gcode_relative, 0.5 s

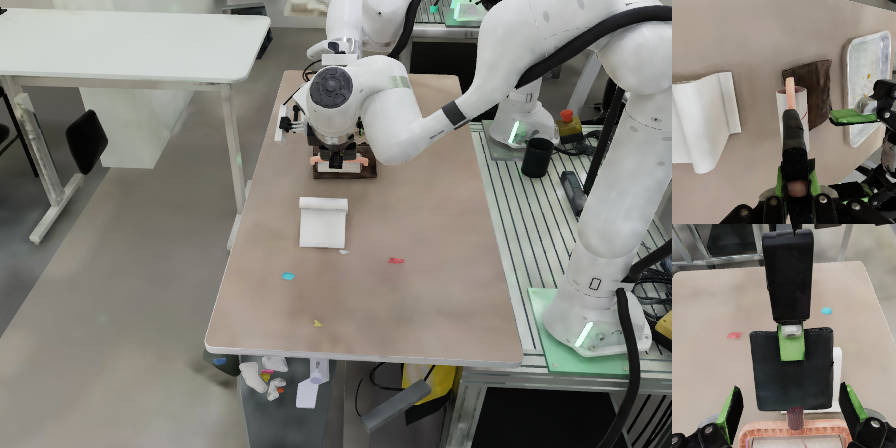R 540 169 198, -1 79 -61, 100 1 1, 87. L 542 218 201, 1 -66 -75, 1 -75 66, 19. Camera 484 1274 869, 4 -77 -64, -100 -6 0

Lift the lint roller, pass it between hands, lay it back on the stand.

T1 G91 G1 X2.6 Y16.0 Z-15.2 A-0.1 B0.6 C0.1 S87.2
T2 G91 G1 X0.0 Y0.0 Z0.0 A0.0 B0.0 C0.0 S0.1
